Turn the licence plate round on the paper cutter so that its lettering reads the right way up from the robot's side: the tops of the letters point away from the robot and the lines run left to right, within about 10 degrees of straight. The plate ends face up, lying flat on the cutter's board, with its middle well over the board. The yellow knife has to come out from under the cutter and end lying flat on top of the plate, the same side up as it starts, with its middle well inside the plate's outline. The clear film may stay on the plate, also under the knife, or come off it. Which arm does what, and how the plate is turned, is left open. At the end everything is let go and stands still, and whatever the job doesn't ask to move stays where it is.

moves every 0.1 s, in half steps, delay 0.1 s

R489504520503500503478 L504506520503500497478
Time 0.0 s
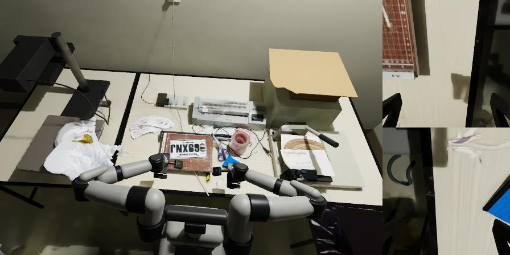C556 R556787354501600497508503600089e607700301 L465783367499600503493503400089e408697315

R479510537507500506478 L515514539505502491478
R458518570512500512466 L521522569509502485466
R446526587515500515479 L531532578507504480479
R438528594516498517468e474552557 L534534590508504479468e517542539
R434528589514498518479e471552554 L537534591510504478479e521546539
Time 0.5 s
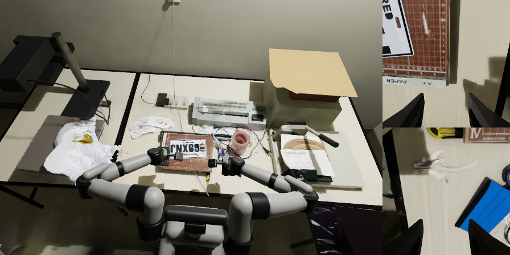C556 R546790371491599509508492599033e604709309 L467787385510599511492512401033e409703320

R439522596516498517467 L540532594512504477467
R436520599519496518479 L541530595512504477479
R437528591518496516493 L538536588508506479492
R437528591518496516500 L538534588511506480500
R441524584515496515500 L536530578510506483500
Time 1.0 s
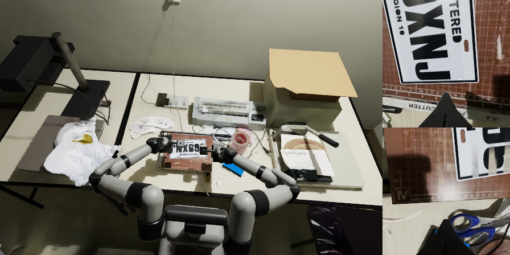C556 R532795396476594524507477597000e596721320 L474793410527594521493524403000e415715329

R446522578513496514500 L536528567508506483500
R461518556508498509500 L530522550505506487500
R471514539508498508500 L525516537504504489500
R484510518 L520510515501504493500
R496506506 L512506503
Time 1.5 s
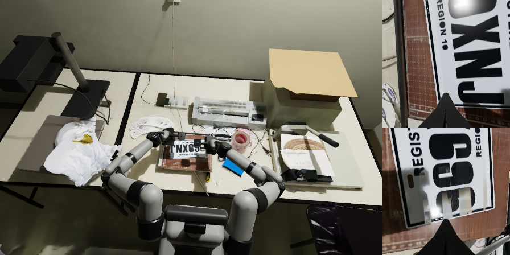C556 R523797410468590530507470595000e588729325 L478797423535590526493530405000e421724334

R503506501 L508504499
R503506501 L508504499
R503504501 L507504497
R503504501 L507504497
R503504501 L506502498
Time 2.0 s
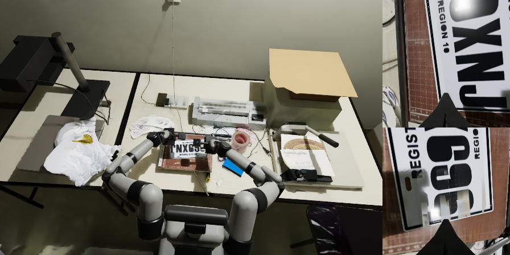C556 R523798410468590530507470595000e588730326 L478798423536590525492530405000e421724334

L504502500
hold
hold
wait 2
R495520498 L498518496
R491536495 L495534493
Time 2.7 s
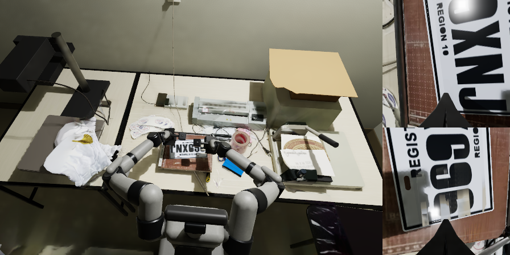C556 R523799410468589531507469595000e588731326 L479798423537590525491530405000e422725334

R492530492 L497532493
R493522494 L498528494
R494522496 L501524497
R494524496 L499524498
R493524494 L500522496
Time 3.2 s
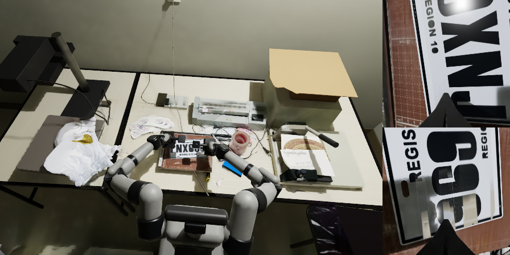C556 R522805410468589531508469595000e586734326 L478806421536590524492529405000e422728334

R496512495 L499512498
R497510497 L503508501
R497510499 L501510502
R499510498 L503510501
R498508496 L500510500
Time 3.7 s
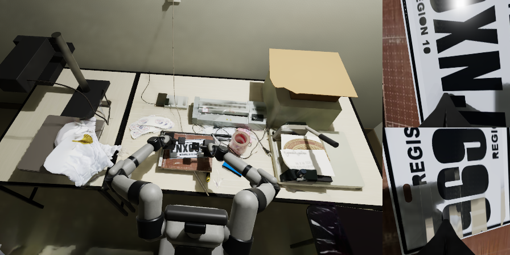C556 R521808410468589531508470595000e585736326 L478808421536590524491529405000e423730334

R498510496 L500510500
R498508496 L499510498
R499508494 L498512494
R499510492 L499514492
R501510491 L499512492
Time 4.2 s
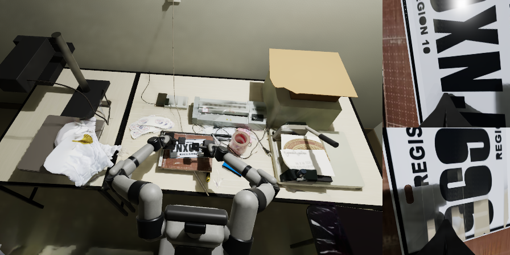C556 R521808410468589532508469595000e585736326 L478808422537589525492530405000e423730334

R501510491 L499512492
R499510492 L499512492
R498510490 L499512492
R501510491 L499512492
R501508491 L499512492
R501508491 L499512492
R498508490 L499512492
R497508493 L499510492
R497508493 L499512492
R499508492 L499510492
R501508491 L499510492
R501508491 L499510492
R499508492 L501510491
R497506493 L501510491
R499508492 L501510491
R501510493 L501512482
R503510492 L499514472
R504510494 L499516457
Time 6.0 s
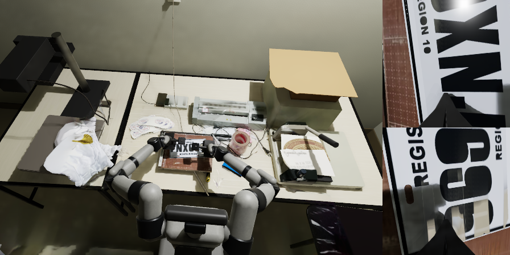C556 R521808410468589533508468594000e585736325 L478808421537589527492532406000e422730332

R507510497 L499516446
R509510501 L500516435494500501500
R511508504 L500516428494500501500
R509510507 L502516425493500499500
R506510508 L502516425493498499500
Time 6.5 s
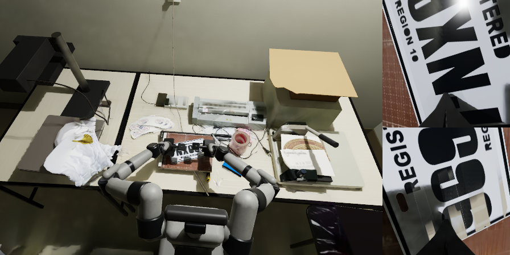C556 R521808411467588533507467594000e584737326 L478808410537589528491534406000e416727328

R503510512 L505516426492498501500
R499510513 L509516424492500501500
R494510516 L511516425491500499500
R489510520 L514516426491498499500
R480510524 L520516430494498501500
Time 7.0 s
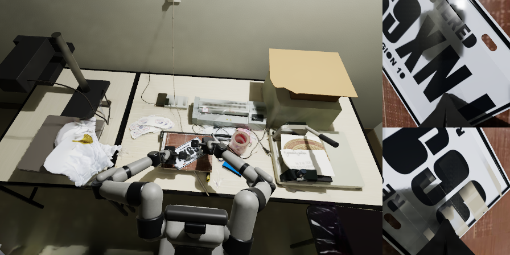C556 R519808417467588533508467594000e579737329 L481808396536589528491534406000e412723323

R474510524 L526516430493500499500
R463510525 L529516437491500499500
R456510523 L533516444492498501500
R451512519 L540516450492500501500
R450512515 L546514456494500501500
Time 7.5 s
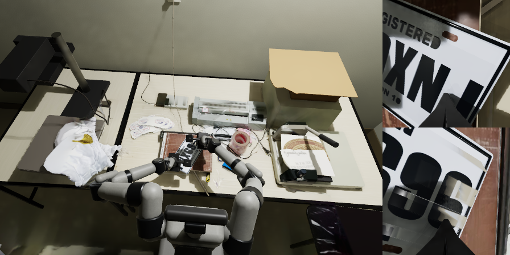C556 R510809425468589534508467594000e568738335 L488808387536589529492534406000e412724322

R444512507 L554514459493502499500
R439512500494500501500 L558514462490502498500
R446512491494500501500 L548514470491502499500
R454512485492498501500 L541514474493502499500
R481500491494498501500 L519502483494500501500
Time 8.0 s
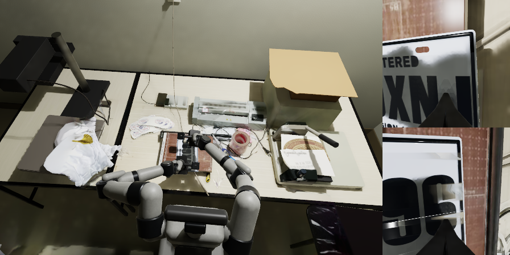C556 R498809428468589534507467594000e558738339 L499808383537589528492533406000e415728325

R497488497 L504492489494500501500
R502468506 L499472487494500501500
R504450514 L498456486
R504458514 L497468493
R501470513 L493484505
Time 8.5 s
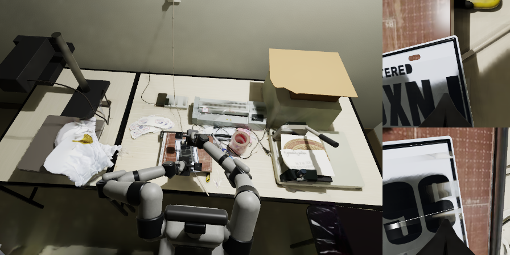C556 R497805428468590530507470595000e557737339 L501803379538589525491530405000e415727325

R502486506 L494496502
R502490506 L494496501
R502490506 L494496502
R502490506 L496498502
R502492504
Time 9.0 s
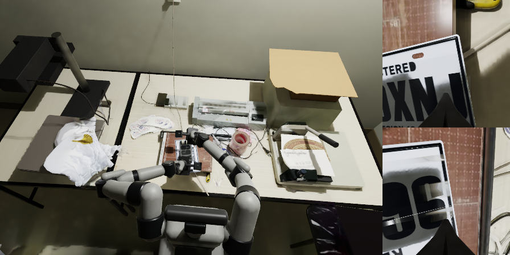C556 R497804428468590531507470595000e557736340 L501803379537590524492529405000e415726325

R501494502
R501496502
hold
hold
R518500497 L481502502
R535502489 L462502503
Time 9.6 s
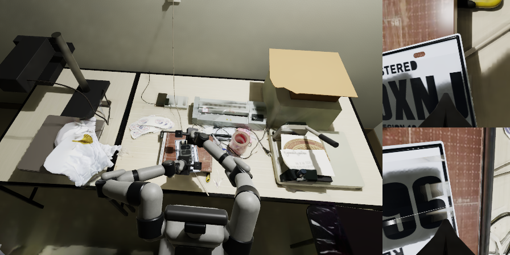C556 R497803428467589531507470595000e560735339 L499803379537590524492529405000e414725324

R553506477 L442504516
R561510465 L437500530
R561508460 L430502535
R544510475 L450506521
R534512463 L462504534
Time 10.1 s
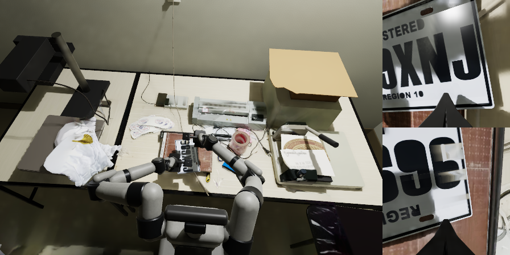C556 R511803421468590531507470595000e572735334 L484803385536590525492530405000e410720321

R527506447 L466502547
R528506438 L457500562
R532512462 L477500538
R519510457 L495500544
R503504442 L501502558
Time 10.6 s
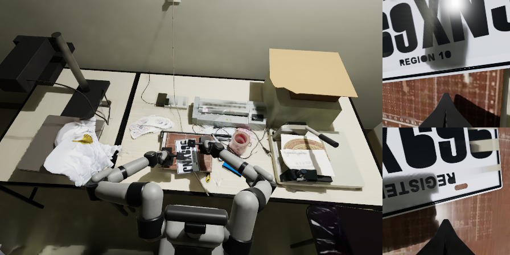C556 R516803410469590531508470595000e583735328 L476805395536590524492528404000e410720322

R495504428 L498500577
R507508456 L501500548
R500508459 L519498549
R480504450 L529498562
R467504434 L535496576
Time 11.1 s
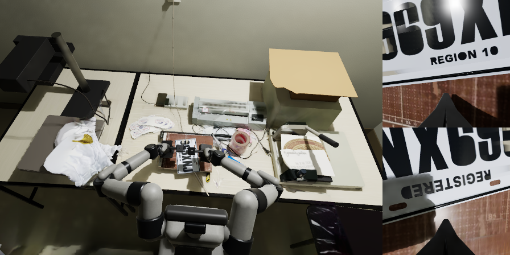C556 R514803397468590531507469595000e587735323 L476806410535591523493527404000e416725328

R481506456 L530494548
R475504467 L543496538
R461504465 L553500542
R442502456 L565496555
R452498469 L551492537
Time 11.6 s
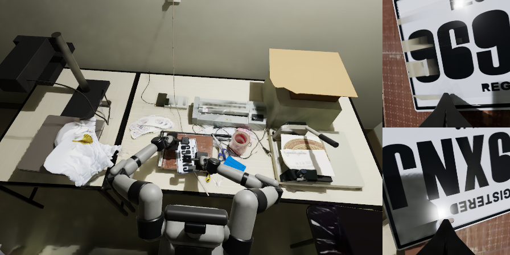C556 R506805385469590530507471595000e586738322 L486807422536590523492528404000e426731336

R451496486 L553494521
R441498490 L562500517
R423498488 L574502520
R448502490 L560494513
R480510500 L525502507
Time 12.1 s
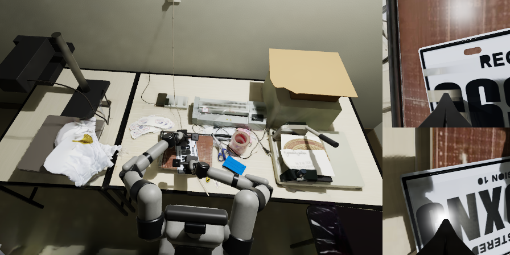C556 R492804381467590529507471595000e579742325 L501806426538589524492529405000e436734341

R500518504 L497516503
R501524502 L493522503
R498520501 L499516503
R497516499 L505512502
R496512500 L504510500
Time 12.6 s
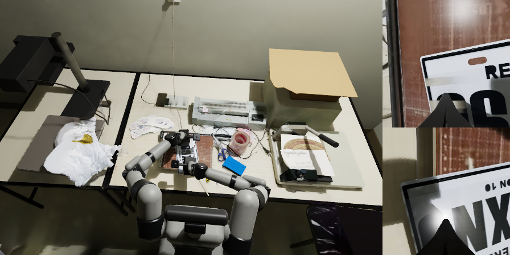C556 R493808381468590530508471595000e578744325 L500809427536590524492529405000e438735342

R494512496 L502510499
R495514493 L500514496
R505514491 L495514493
R513514490 L491514493
R526512489 L482512493
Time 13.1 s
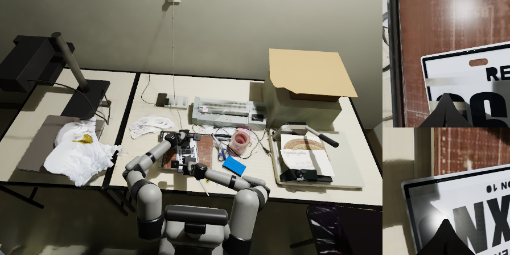C556 R493808382467589532507469595000e579744324 L500809428537589525492530405000e438735341

R541512489 L473512492
R554512494 L458512490
R561510500 L451514486
R564512507 L446514480
R566514511 L445514474
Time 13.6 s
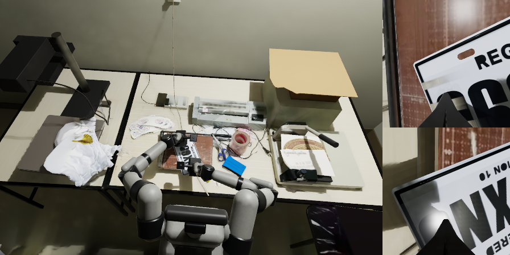C556 R502808381466588532506468595000e586741320 L493808426537589526492531405000e433734339

R564514516 L446514467
R562514521 L450516460
R556514528 L452516453
R554514535 L456516449
R548514540 L461516445
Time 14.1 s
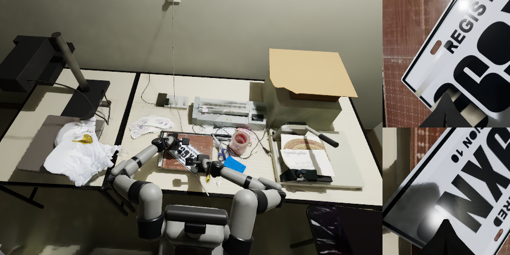C556 R513808388466589531506469595000e590737318 L482808419537589527492532405000e423730333

R542514541 L466516441
R534514544 L473516438
R525514544 L475518437
R516512537 L481518445
R510510528 L486518454
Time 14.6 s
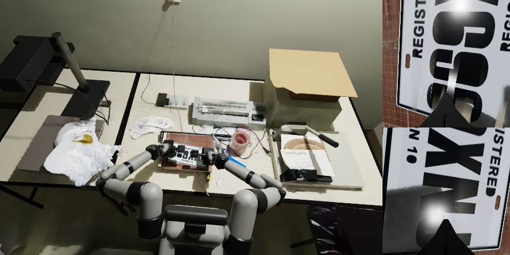C556 R520808399467589532507469595000e590736321 L477808407538589527491532406000e415726327

R506498519 L493502475
R507488512 L493490490
R509470507 L489472496
R514456503 L484460498
R510468502 L488468503
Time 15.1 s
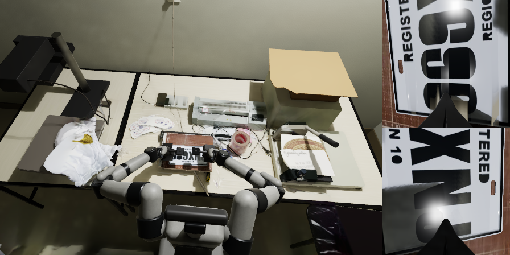C556 R522805401468590530507471595000e590734322 L476805403537590524492529405000e413723324

R504488505 L493488503
hold
hold
hold
R500502485497488497514 L495490489499500503514
R500502470495476493507 L489480479496498506509
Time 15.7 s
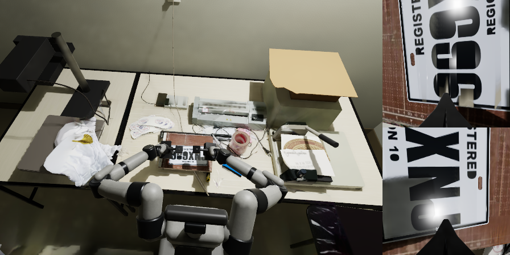C556 R522803401467590529505471596002e591730322 L475802403536590525492530405001e411719323

R504500453493456488508 L482476469492498508517
R504494444493440483500 L478470470493498509510
R507494440496436480510 L474466461492498512522
R510496441498438479508 L474464450491496515517
R508498438498436479511 L473466447488496518524
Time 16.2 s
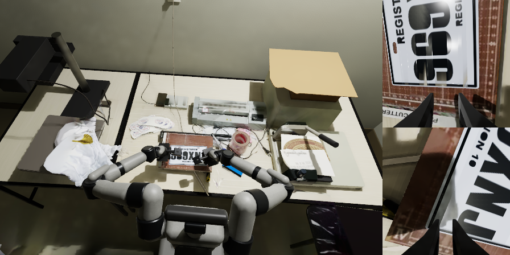C556 R522804385472596507455480587016e594722321 L470796392527595518492521402032e408711320

R509496440499436478508 L475466448488498518517
R508496442504436479511 L478468449489498520524
R505496441507436480508 L478472449489498520517
R505500446507438482509 L478474455491500519522
R508506453507442482506 L478476459490500517514
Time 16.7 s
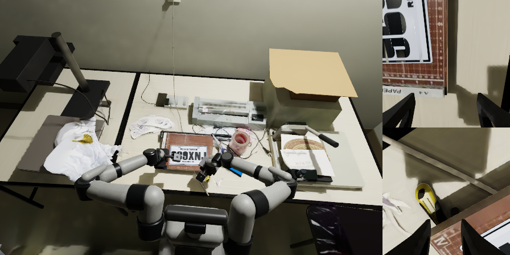C556 R524804369489599498412492547031e595715321 L465789378511599506492507401068e407701316

R513514468506454484505 L483478466493500514516
R511518480506462489500 L486482473495500513510
R507516491506474493500 L489486479496500511511
R507514495503482497500 L491488484497500508507e508474499
R503508501502490499500 L494492492e508478499
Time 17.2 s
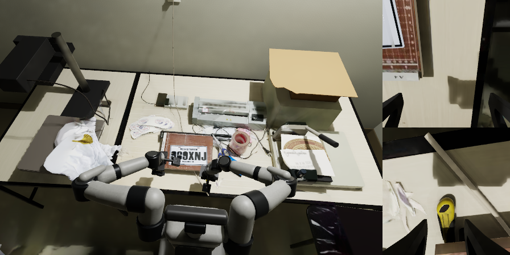C556 R527808363500600500402500519035e594713322 L462785369501600498491498400088e407697314

L497492508
R496500500 L502494514
L500498511
L500498511
L500498511
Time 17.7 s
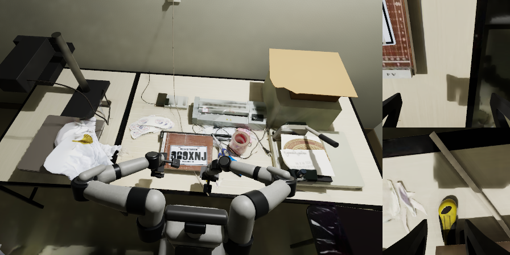C556 R528808363500600500402500518035e594713322 L461785368501600498492498400089e408694314

L501498506
L502498504
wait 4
R501514506512500497500
R501526513522498495500
R498532512524498496500
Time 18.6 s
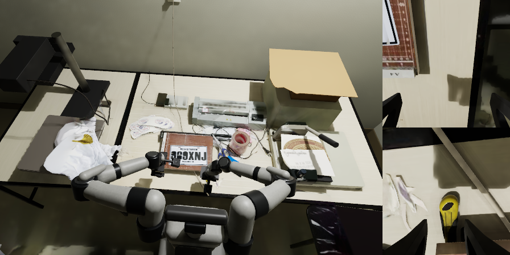C556 R529811366503600509401502517035e593714322 L461785369501600499492499400089e408694314

R493532509525496498500
R495536504515498500500
R494540502
R496532506
R502524504
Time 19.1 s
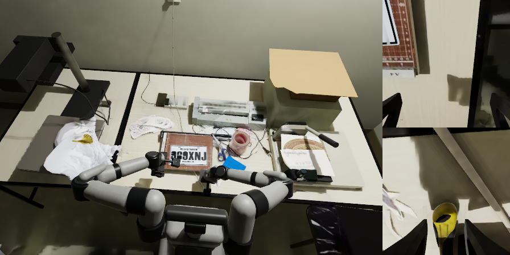C556 R528819367503598520401500514035e593719322 L461785369501600499492499400089e408694314

R499510503
R499504503
R501502502500502500465
R500502500500502500465
R500502500500502500476
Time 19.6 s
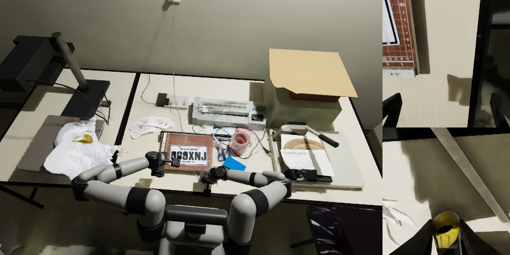C556 R528820367503598520401500514024e592720322 L461785369501600499492499400089e408694314

R500502500500502500476
R502502499500500500476
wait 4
R508496488498504501490
R516492476498508501490
R524490466500514500490
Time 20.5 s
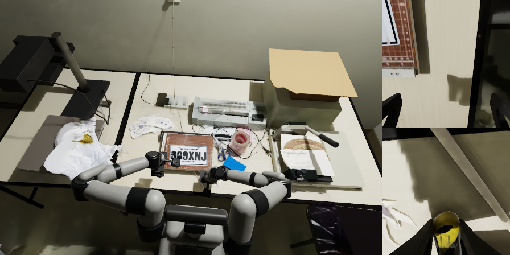C556 R529820367503598521401499517024e593719321 L461785369501600499492499400089e408694314

R527492458500514500490
R529490461499514498490
R531488465499514498490
R520454476500510500490
R512422486
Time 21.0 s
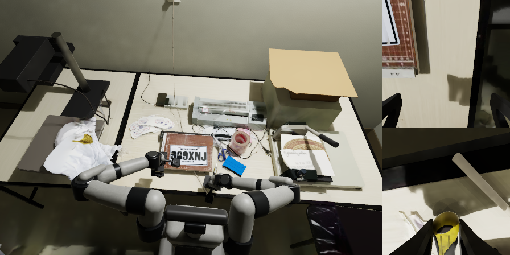C556 R535817356505598518404500528024e598715315 L461785369501600499492499400089e408694314

R503408507502496499490
R501412522504488498490
R489444535504472498490
R476470545502458499490
R465488556502448499490
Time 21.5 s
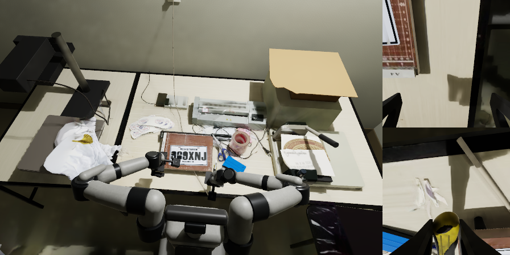C556 R533803359503598518401500511024e599706314 L461785369501600499492499400089e408694314

R457490562503444501490
R456490565503444501490
R457492562503444501490
R455492563503442501490
R454492559501442502490
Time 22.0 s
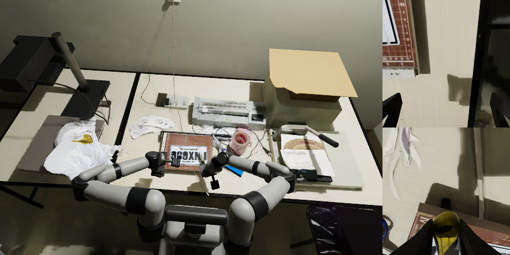C556 R524803374493598518407500462024e589708326 L461785369501600499492499400089e408694314

R454490559500442500490
R453490557502442499490
R452494556503448501490
R454498550501452502490
R464510544500470500490
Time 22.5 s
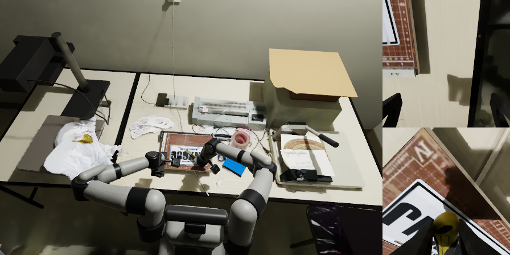C556 R515803390485598514436501423024e575713337 L461785369501600499492499400089e408694314

R469522535500486500490
R479522518
R486516504
R496508500e485488505
R498504501e485482505
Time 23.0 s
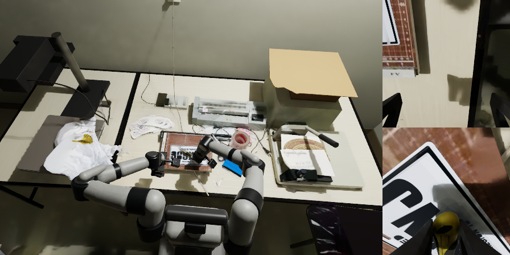C556 R511807395484598513440501420024e566715340 L461785369501600499492499400089e408694314

hold
hold
hold
hold
R499500498497500499520
R500500500499500498520
